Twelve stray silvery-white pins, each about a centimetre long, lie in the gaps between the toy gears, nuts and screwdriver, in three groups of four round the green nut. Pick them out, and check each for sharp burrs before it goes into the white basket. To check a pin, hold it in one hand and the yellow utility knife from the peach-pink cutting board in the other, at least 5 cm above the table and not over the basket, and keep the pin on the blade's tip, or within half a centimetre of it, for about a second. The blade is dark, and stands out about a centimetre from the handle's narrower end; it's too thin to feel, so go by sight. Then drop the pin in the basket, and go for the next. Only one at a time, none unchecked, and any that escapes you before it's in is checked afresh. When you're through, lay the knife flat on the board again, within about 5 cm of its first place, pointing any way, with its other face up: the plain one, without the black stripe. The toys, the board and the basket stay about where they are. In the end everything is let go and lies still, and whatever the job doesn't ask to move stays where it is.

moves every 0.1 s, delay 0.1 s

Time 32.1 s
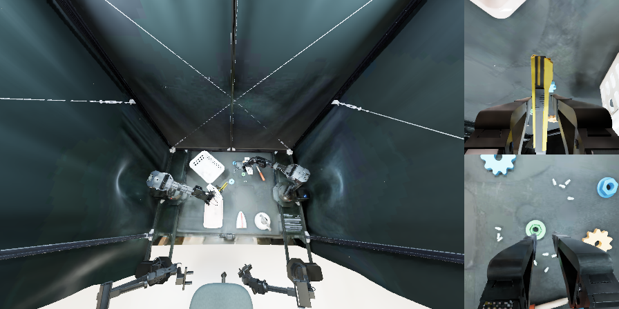C564 R528795355464593497484497599016 L483792315541582540570500428020

R543518497499497496500
R534513498499499497500
R531516497499499497500
R532520495499497496500
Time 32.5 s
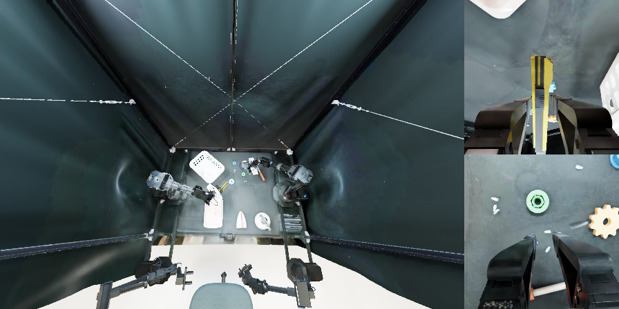C564 R539800355467594496480497598016 L483792315541582540570500428020

R532520495499497497500
R528517495498498497500
R517517494498499499500
R509517494
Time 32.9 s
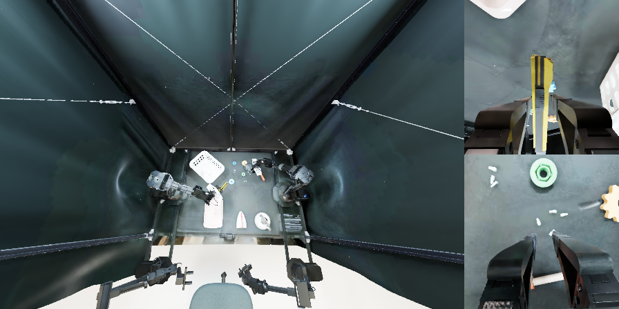C564 R547805356469595495476497597016 L483792315541582540570500428020

R507519493497500500500
R507518493497500500500
R508517492497500500500
R507516492497500500500
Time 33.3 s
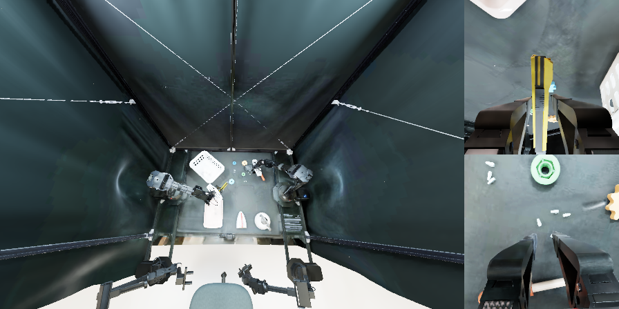C564 R548809356467594495475496597016 L483792315541582540570500428020

R507515492497500500500
R506514492496500500500
R507513493497500499500
R507511493497501498500
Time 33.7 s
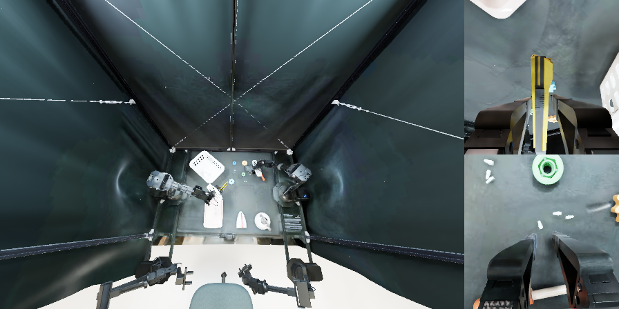C564 R547812355464593494474496596016 L483792315541582540570500428020

R507508493497501498500
R507507492497500498500
R507506492497500498500
R507506492497500498500
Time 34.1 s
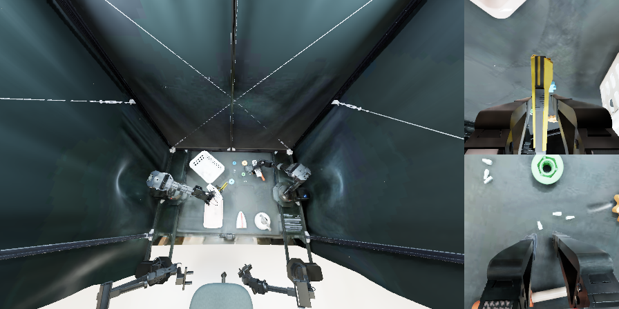C564 R547812355464593494474496597016 L483792315541582540570500428020

R508506492497500498500
R508506492497500498500
R508507492497500498500
R507507492497500498500
R507507492497500497500
R508506493497500497500
R508506492497500498500
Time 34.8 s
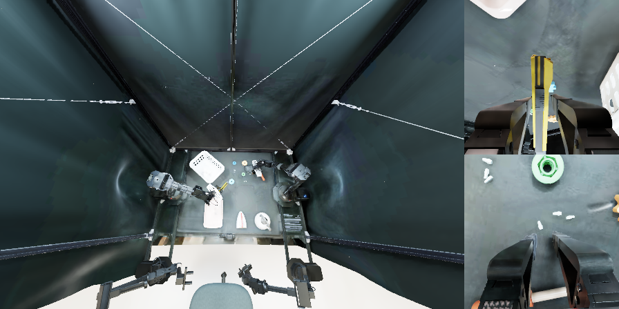C564 R548813355464593494474496596016 L483792315541582540570500428020

R506506493497501498500
R506506493498501498500
R506505493
R507506492497500498500
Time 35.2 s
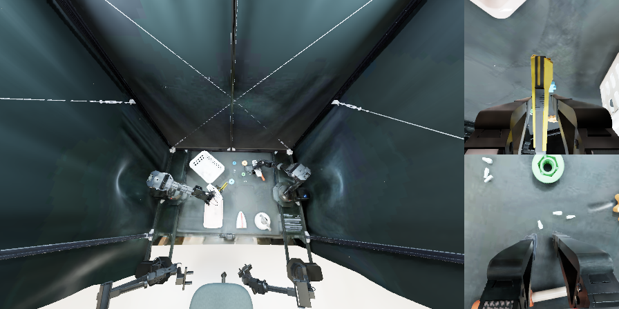C564 R548813355464593494474496597016 L483792315541582540570500428020

R506505492497500498500
R507506492497500498500
R504510489495497500500
R501513487494495502500
R500515486493495503500
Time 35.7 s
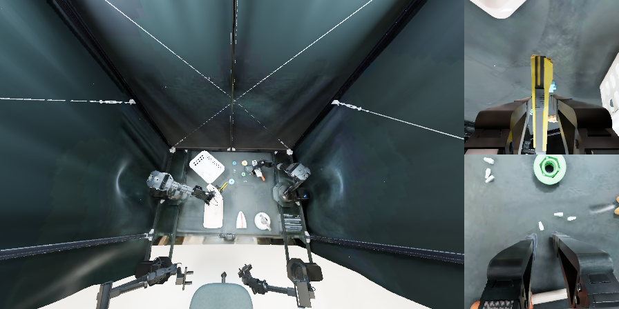C564 R547813355463593492472496596016 L483792315541582540570500428020

R501514486493495503500
R502512488494497502500
R504511490495499500500
R505511490496500498500
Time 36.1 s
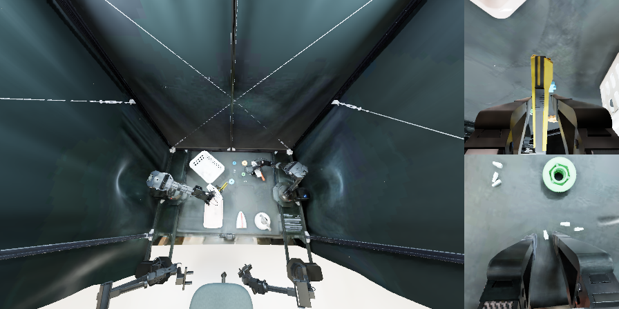C564 R545816353459590487467498594017 L483792315541582540570500428020

R506511491496499498500
R506510490497499498484
R507510489497499497484
R508511491497499497494
